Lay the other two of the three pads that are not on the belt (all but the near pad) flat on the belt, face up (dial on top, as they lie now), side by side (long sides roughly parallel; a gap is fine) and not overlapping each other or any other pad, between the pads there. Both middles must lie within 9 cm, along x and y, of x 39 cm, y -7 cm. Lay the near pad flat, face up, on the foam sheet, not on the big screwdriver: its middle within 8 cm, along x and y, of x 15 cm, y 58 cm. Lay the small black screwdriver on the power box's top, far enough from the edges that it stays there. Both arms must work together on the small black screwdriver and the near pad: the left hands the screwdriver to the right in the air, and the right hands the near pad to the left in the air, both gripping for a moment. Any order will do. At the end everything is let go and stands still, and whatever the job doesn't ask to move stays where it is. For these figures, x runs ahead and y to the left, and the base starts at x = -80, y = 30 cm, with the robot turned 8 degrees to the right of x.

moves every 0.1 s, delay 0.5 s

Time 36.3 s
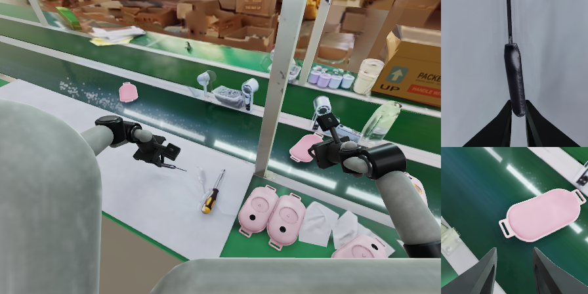C545 R572631369481567572594491534034e591606253 L446653375517598506463512408013e430566291

R474496478495489503500 L516483480510496499490
R471494481496488504500 L516483480510496499490
R471496482495488504500 L516482481510495499490
R472496483494488504500 L517481482510496499490
R472493486495488503500e513484514 L518482482510496499490
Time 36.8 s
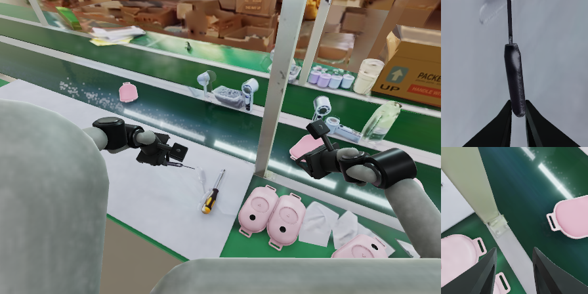C545 R557630357461570560585502553034e596603249 L457642365520595522470528409013e418556279

R472493487495488503500e514482517 L518483482510496499490
R476494490496489502500 L519483482510496499490
R477495494496489502500 L518483482510496499490
R473494493495488502500 L519482482511496499490
R475493495495489502500 L519483482511497500490
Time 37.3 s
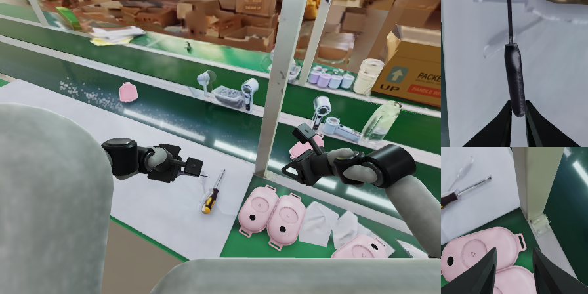C545 R544628349446571546573512567034e600600251 L468639354522591536477540412013e414551272

R472492496494487502500 L510487492507498500490
R468493497493486502500e498478537 L500490502503499501490
R477492501496490501500e499482528 L495490509503499501490e502487505
R477489504497490501500 L496489509503500501490e503485506
R469492501494487502500 L497484514505500501490
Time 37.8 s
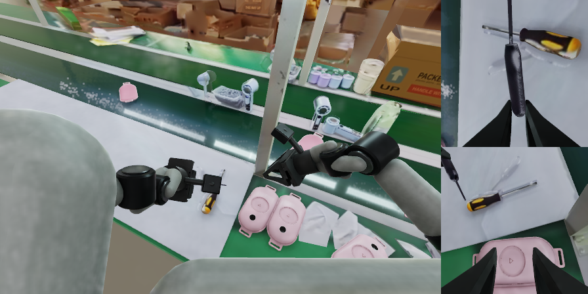C545 R530626343435571528557521579034e603593260 L479634341522584550485554417013e412551268

R475492500496490502500 L500479518506501501490
R476490503497490501500 L500489508
R472493499494488501500 L498494504
R473492501496489501500 L499497502e503490505
R478495501499493501500 Le503490506
